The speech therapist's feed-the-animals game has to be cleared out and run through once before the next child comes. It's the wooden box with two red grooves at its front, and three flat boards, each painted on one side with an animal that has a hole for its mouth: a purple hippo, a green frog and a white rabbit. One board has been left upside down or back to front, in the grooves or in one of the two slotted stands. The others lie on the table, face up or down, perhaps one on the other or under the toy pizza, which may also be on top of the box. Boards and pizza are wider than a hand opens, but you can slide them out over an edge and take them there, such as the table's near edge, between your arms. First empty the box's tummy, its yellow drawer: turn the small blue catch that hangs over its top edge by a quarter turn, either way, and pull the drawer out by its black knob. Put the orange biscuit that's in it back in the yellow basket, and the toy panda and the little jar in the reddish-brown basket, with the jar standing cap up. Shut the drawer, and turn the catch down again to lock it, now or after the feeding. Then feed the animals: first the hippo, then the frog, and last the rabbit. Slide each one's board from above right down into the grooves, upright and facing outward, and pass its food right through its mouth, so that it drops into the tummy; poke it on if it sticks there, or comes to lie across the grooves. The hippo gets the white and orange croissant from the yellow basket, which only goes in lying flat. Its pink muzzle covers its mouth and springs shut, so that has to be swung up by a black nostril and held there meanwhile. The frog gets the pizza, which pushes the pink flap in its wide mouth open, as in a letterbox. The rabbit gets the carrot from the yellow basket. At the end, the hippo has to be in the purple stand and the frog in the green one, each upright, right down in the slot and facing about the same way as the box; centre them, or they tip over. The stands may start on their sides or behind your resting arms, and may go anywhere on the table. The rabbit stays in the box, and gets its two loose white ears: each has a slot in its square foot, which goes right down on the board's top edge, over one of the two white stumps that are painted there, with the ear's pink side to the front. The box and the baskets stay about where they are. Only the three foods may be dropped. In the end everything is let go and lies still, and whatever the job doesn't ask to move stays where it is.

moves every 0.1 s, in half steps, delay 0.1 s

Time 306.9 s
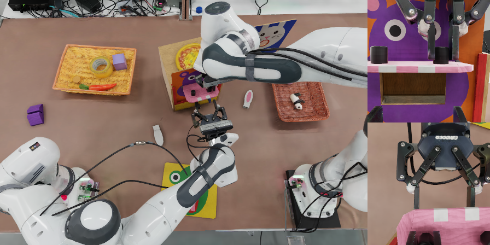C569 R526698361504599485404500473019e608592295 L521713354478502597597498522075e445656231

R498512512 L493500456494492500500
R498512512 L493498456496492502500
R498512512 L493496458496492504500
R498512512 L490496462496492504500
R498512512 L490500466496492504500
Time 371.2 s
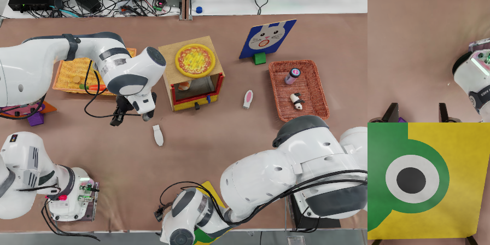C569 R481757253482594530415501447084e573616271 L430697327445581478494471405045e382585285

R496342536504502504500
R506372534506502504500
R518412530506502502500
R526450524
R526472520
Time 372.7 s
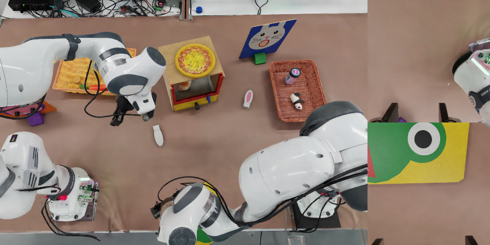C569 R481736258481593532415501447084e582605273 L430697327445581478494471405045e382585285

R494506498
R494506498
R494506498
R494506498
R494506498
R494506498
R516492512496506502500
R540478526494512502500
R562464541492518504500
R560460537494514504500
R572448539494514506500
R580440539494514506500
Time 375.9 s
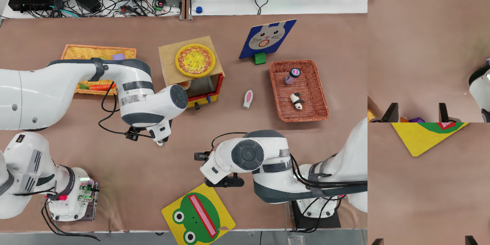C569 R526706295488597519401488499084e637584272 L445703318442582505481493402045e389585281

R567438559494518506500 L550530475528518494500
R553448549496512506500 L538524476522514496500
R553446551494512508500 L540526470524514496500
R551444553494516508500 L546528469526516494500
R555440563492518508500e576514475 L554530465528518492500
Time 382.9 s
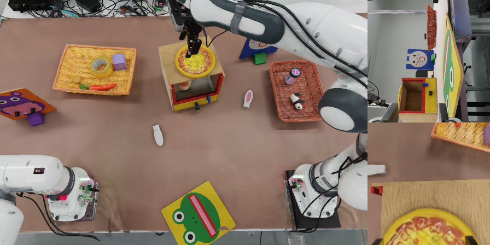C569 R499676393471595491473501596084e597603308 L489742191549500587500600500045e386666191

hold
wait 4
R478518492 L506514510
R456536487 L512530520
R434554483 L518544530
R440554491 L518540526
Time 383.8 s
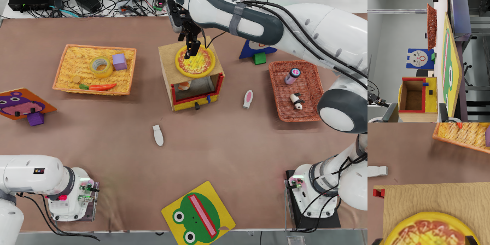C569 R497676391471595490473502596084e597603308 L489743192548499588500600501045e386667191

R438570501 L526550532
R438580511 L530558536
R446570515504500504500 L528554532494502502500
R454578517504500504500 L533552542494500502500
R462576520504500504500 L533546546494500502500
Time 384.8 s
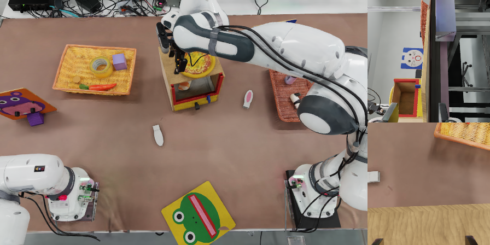C569 R487696388472596490474502597084e589610310 L496755205547498588501600502045e392674192

R486524512504496504500 L516506532e514470500
R486524510504496504500 L516506528496504502500
R486524510504496504500 L514506526496504504500
R486526510504496504500 L512506526496504504500
R486524510504496504500 L510504520496504504500
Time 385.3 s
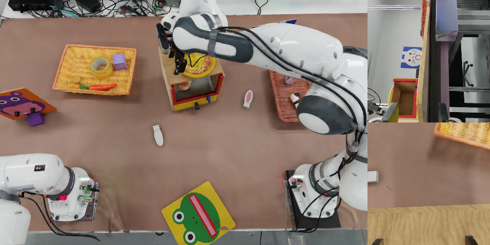C569 R487698388472596490474502597084e589610311 L499755210547497588502600502045e393674192

R488526510504496504500 L506502516496504504500
R488528510504496504500 L506502510496506504500
R488526510504496504500 L504502508496506504500
R486524510504496504500 L504502508496506504500
R486520510504496504500 L502502508496504506500
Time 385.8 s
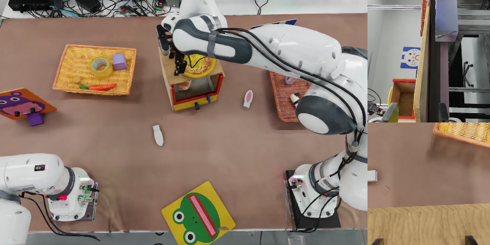C569 R487699388472596491475502597084e588611311 L500756210548497588502600502045e393674193

R486518510504496504500 L498500510496502506500
R486518510504496504500 L494498512496500504500
R486518510504496504500 L494496512
R490516508502496504500 L496498510
R494512506 L498500506
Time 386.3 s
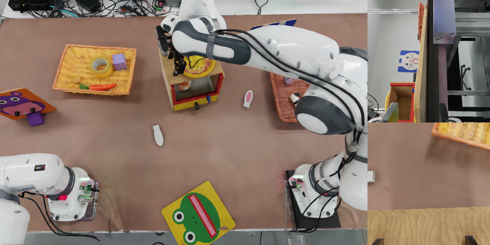C569 R486700389471595492473500596084e588611311 L500756212549500587500600500045e393670192

R498510506
R500510504 L502504498
R500510504 L504504498
R502510504 L504502498
R502510502 L504502498
R502510502 L504502498
R502510502 L504502498
R502510502 L504502498
R502510502 L504502498
R502510502 L504502498
R502510502 L504502498502500500460
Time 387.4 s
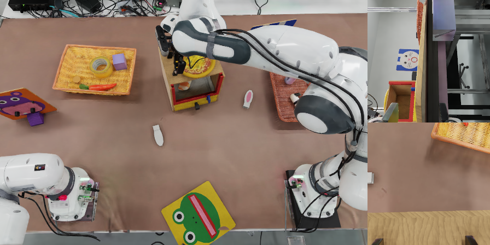C569 R485700389470595492473500596084e588611311 L499756212548500588500600499045e394669192

R502510502 L504500496502500500460
R502510502 L504500496500500500460
R502510502 L504498496500500500470
R502510502 L504498496500500500484
R502510502 L502498498500500500494
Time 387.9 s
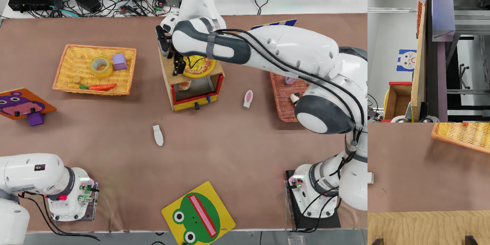C569 R485700389470595492473500596084e588611311 L500756212549500587500600500005e394669192

R502510502 L502498498500500500495
R502510502 L500498498500500500495
R502510502
R502510502
R502510502
R502510502
R502510502
R502510502
R502510502
R502510502
R502510502
R502510502
R502510502
R502510502
R502510502
R502510502
R502510502
R502510502
R502510502
R502504502 L500470502
R502496502 L500440502500498500495
R502490502 L498412504
R502488502 L494418508
R504490504 L490412526494486498495
R506492504 L489408542490478496495
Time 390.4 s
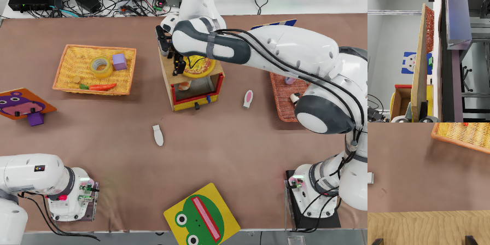C569 R485700389470595492473500596084e588611311 L502747210549499587502600500005e393665192

R508494504 L491410552488476496495
R512494504 L497420566482466494495
R514494504 L501432576478458492495
R520494504 L505440584476452488495
R524494504 L511444586474450486495
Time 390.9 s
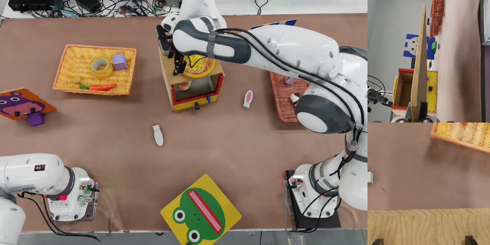C569 R486700390470595492473500596084e588611312 L504733218532504595509599492005e397657194

R530494504 L515446580472448484495
R534494504 L515448574472448480495e570464533
R540494502 L513446570474448478495e568466535
R546494501 L513446568476450476495
R552494501 L511446566476450476495
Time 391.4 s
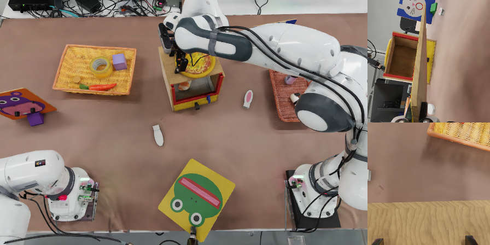C569 R488700392469595492473499596084e589611312 L509724232504517598524596482005e409652199

R556494499 L509448568476450476495
R560494499 L509446570476448476495
R562494499 L509444570476448476495
R562494499 L509442570476446474495
R562494499 L509442570478446474495
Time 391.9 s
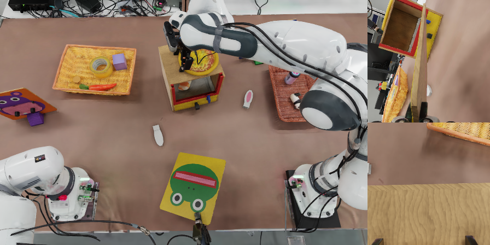C569 R494700394469595492473500596084e592609312 L512715244480532593542588479005e420648207

R562494499 L509442570478446474495
R560494499 L509442570480448474495
R558494499 L507444570480448474495
R556494497 L505442570480446474495
R552494497 L503442572482446472495
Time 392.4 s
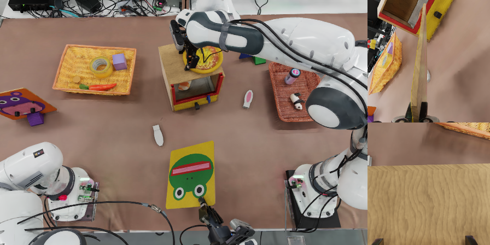C569 R498700395469595491472500596084e594607312 L515707256462546580558579483005e430643216

R550494495 L503440572482446472495e541460569
R542494493 L503438574482446472495
R538494492 L501438572484446472495
R530466490 L499438574484446472495
R526438488 L497440572484444472495
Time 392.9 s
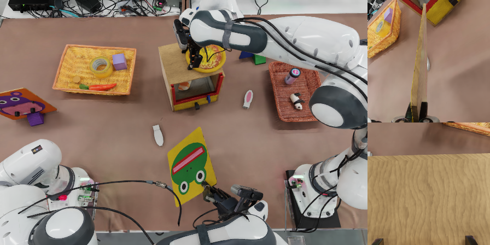C569 R501700396469595492472500596084e595606312 L517699269450561561574567494005e437638227

R526426488 L495448562486452478495
R526420488 L493456548488462482495
R526426490 L492466532492470488495
R524438492500502494500 L490472522496476490495
R524448494500502492500 L490476516498478492495
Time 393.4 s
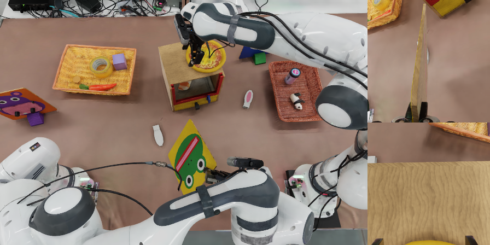C569 R502692395467594491472499596084e598604310 L518692279446572545582557506005e440632236

R524454496500502492500 L490476518498480492495
R524456496500502490500 L490476520496480494495
R524454498500502490500 L490474524494480494495
R524456498500502490500 L488476524494480494495
R524462498502504490500 L490478520496482494495
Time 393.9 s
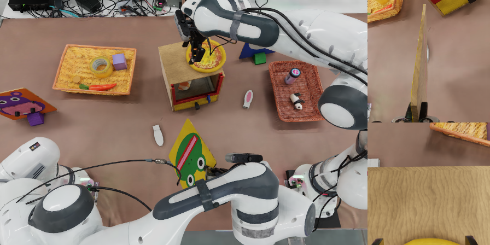C569 R502689395467594491471499596084e598603310 L518691280447573542583555510005e440631237

R526466498502504490500 L488480514496484496495
R526472496502504490500 L488482510498486498495
R526472496502502490500 L488484510498488498495
R526474496502502490500 L488484510498488498495
R526474496502502490500 L492486510496490498495
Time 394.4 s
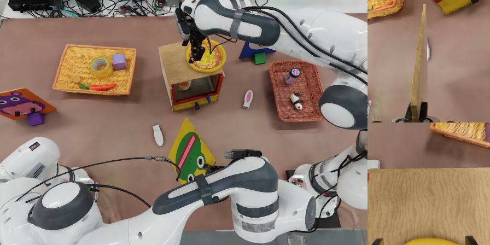C569 R502688395467594491472499596084e599602310 L518690281446574540583554513005e440630238

R522474496500502492500 L494490508496492498495
R514480496 L496496502
R506490498 L498502496
L498506494
R496508500 L498506494
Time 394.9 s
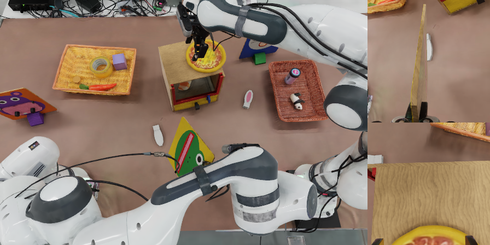C569 R506683395470595491473500596084e600601309 L517688282445576536583553515005e440628240

R496510500 L498504498
R498508502
R498508504
R500508504
R498508504
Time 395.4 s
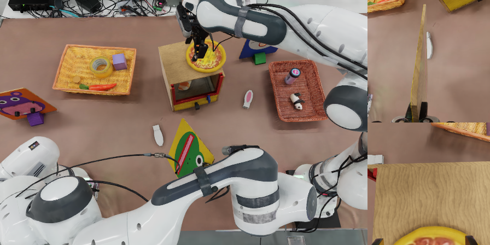C569 R505684395471595491472500596084e600601309 L517688282445576536583553515005e440628240

R498506504
R498502504
R496500504
R496496504
R496496504
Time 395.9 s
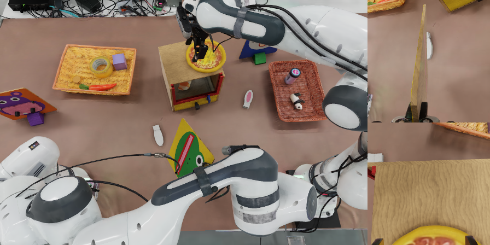C569 R506685395471595491472501596084e600601309 L517688282445576536583553515005e440628240

R496496504
R496498502
R498498502
hold
L502502502
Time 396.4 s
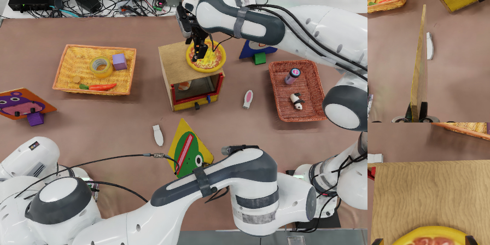C569 R505684395471595491472501596084e600601309 L517688282445575536583553516005e440628240

L504502502
R512484502490510508461 L504486524498488492495
R528466504478518512461 L503472546494474484495
R540452504466526520461 L503460564490462476495
R550440499458530521476 L503454570486454470495
R552436495456530523491 L503452570484452468495
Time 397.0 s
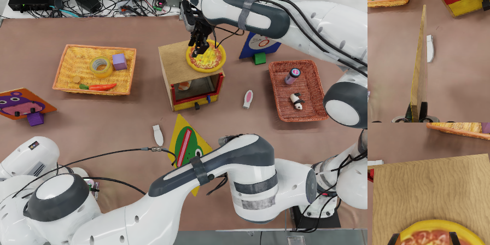C569 R509682397466593486480507598049e602601311 L517684289446578531584548525005e440626243

R550436487456530523500 L501450564484450468495
R546438483456530525500 L501452560484450468495
R544442479456532525500 L501454556484452468495
R546450479454532525500 L503454556486452466495
R548456475454532525500 L501454556486452466495
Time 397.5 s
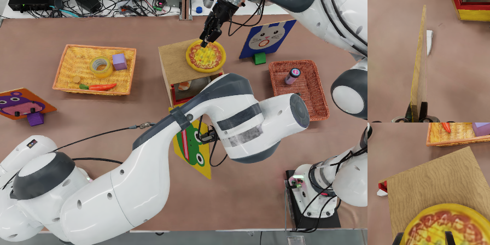C569 R519673401449581472498531595044e608600315 L516674306457590510581533549005e437617253

R550462473454530525500 L501454556488452466495
R550464473454530525500 L499452556488452466495e470456530
R548466473454532525500 L499452556488452466495e468458526
R548468473454532525500 L497452558488452466495
R548470473454532527500 L497454556490452466495
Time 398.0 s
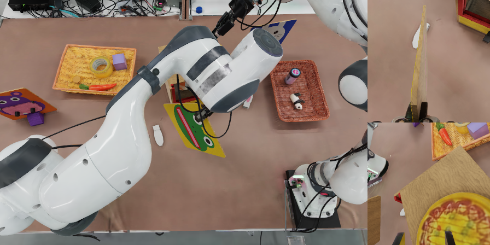C569 R528670402434566465510554583044e614599317 L514664320475597496568520570005e432609258

R548472473456532527500 L497454554490452466495
R550474475456532527500 L497452552490452466495
R548474475456534527500 L495450552492452466495
R548476475456534527500 L495450552492452466495
R548478477456534527500 L495450552492452464495
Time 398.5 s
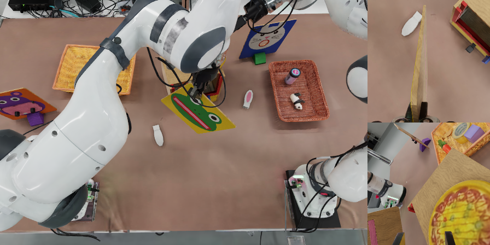C569 R537671404420548465516574565044e619598318 L511655335497600491547509588005e426603260

R548482477456532527500 L493450552494452464495
R548484479456534529500 L493450552494452464495
R548490481456534529500 L493450554494454464495
R548494483456534529500 L493450554496454464495
R550500483456534527500 L493450558496454464495
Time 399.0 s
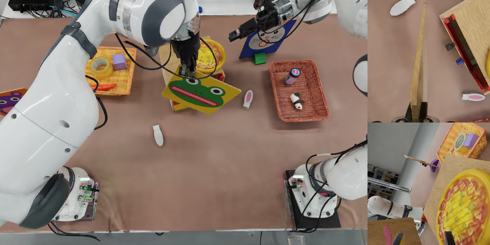C569 R546674404408529472516590541044e623598319 L506645349519598494520502598005e419598259

R550502485456534527500 L491450558498454466495
R548508489456534529500 L491450560498454466495
R546512491458534529500 L491450560500454466495
R534504490468526524500 L500464540498466474495
R530508494472524522500 L502468536500470478495
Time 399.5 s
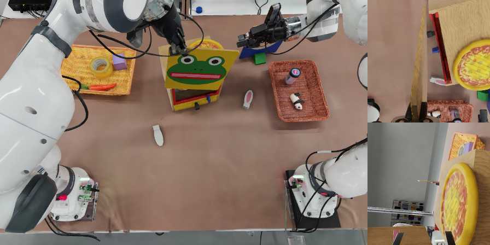C569 R556680404402512485510598515044e626598320 L500636361538592503493500600005e414596257

R526504498474522520500 L506470532502472480495
R524504500476520520500 L508470532502472480495
R522502498478518518500 L506474528502476484495
R516496498484514516500 L508490518502482490495
R510488498490510512500 L512504510504486492495
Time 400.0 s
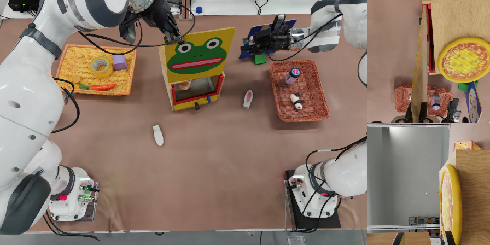C569 R560684404400505494505600503044e627599321 L498632367546588508480501598005e412595256

R504482496494508512500 L516512504504490494495
R502478498494506510500 L516516502504490496495
R502478496494506510500 L514516502504492498495
R502480496496506510500 L512514504506492498495
R502484496496504508500 L512512506506492498495
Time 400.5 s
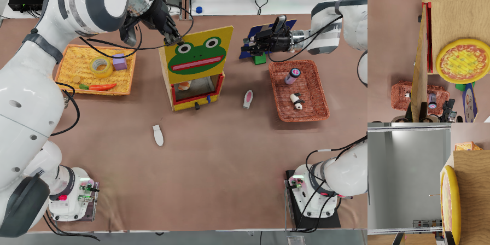C569 R560684405400504495503600501044e627599322 L498635368548587509477503597005e412595255

R504488494498504506500 L514506504506494498495
R502490496 L514502502506494498495
R502492496 L516498502506496498495
R500492496 L516496502506496498495
R498492496 L516494500506496498495
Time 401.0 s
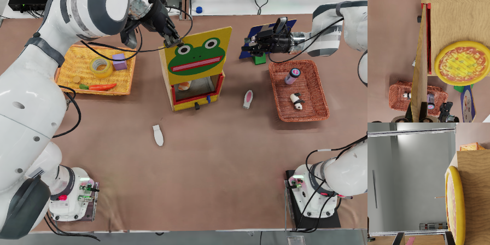C569 R560683404400500497500600499044e628599322 L497637369548587510476503597005e413596254

R498494498 L516494500506496500495
R498496498 L512496500506496500495
L506500502
R498504500 L502500506
R498506500 L498502508
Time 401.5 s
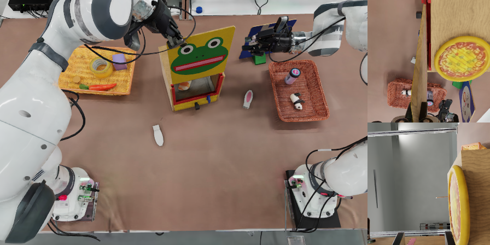C569 R560681404400500497500600500044e628598321 L500637368549586513475500597005e414597252

R498506500 L496500508
R498506502 L498500504
R498504502
R498504502 L504500496
R498504502 L504500496
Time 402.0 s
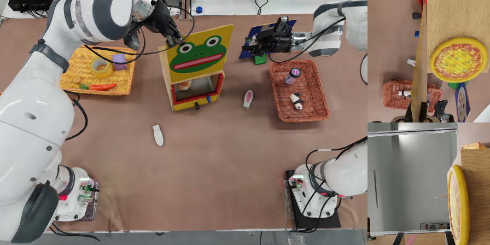C569 R560681404400500497500600500044e628598321 L499637369548587514473499596005e416598251

R500504502 L504500496
L504498496
L504498496
L502498496
L502498498
L502504498
L504510496498502502495
L504516496
L504520498
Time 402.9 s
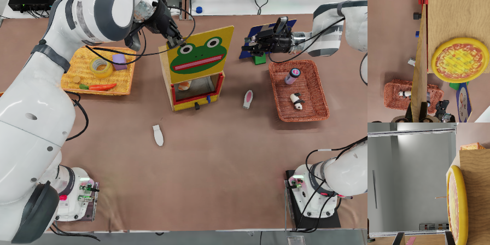C569 R560682404400500497500600500044e628598321 L500638368548587513474500597005e416598251

L500522500498500502495
L498522502
L498518504498500502495
L498514504
L498508506
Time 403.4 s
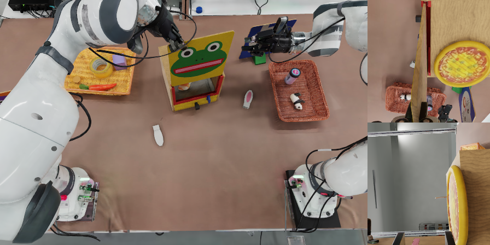C569 R560682404400500497500600500044e628598321 L500641368547588512474501597005e416598252

L498504504
L498502504
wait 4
L502502502502500502495
hold
hold
hold
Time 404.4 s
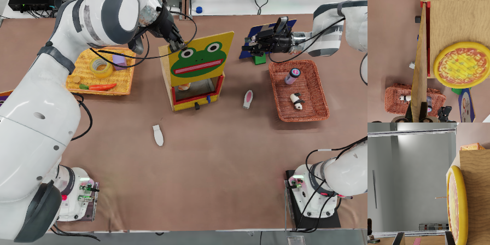C569 R560682404400500497500600500044e628598321 L500642368546588512474500597005e417598252

hold
L496498502
hold
hold
hold
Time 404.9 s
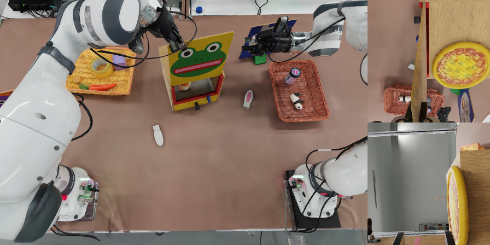C569 R560682404400500497500600500044e628598321 L500642369546588513474500597005e417598252

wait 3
L502504500500500498495
L502508500
L502514500500500496495
L502522498
L502526496
L504528494500502494495
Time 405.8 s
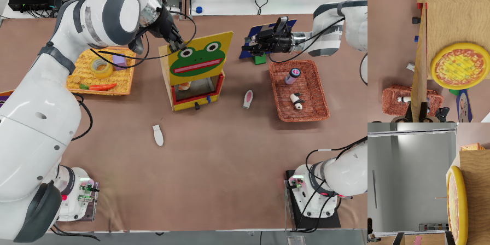C569 R560682404400500497500600500044e628598321 L500642369546588513473499596005e417598252

L504526494500502494495
L504526492500502494495
L504526492500502494495
L504526492
L504526492
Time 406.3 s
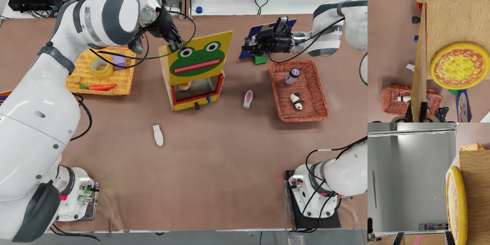C569 R560682404400500497500600500044e628598321 L499642370546588513473499596005e416598252

L504526492
L504526490
L504526490
L504526490
L504526490
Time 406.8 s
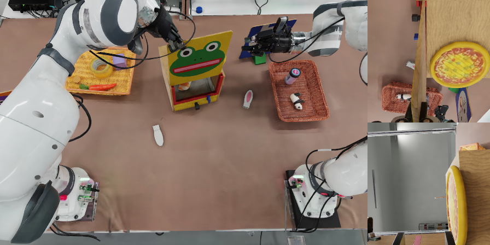C569 R560682404400500497500600500044e628598321 L500642370548587514473500596005e416598252

L504526490
L504526490
L504526490
L504518490
L504508490
L504498490
L504488490
L504478490
L504468490502504498494
L504468490
L504472490
L502478492
L502482492
L502484492
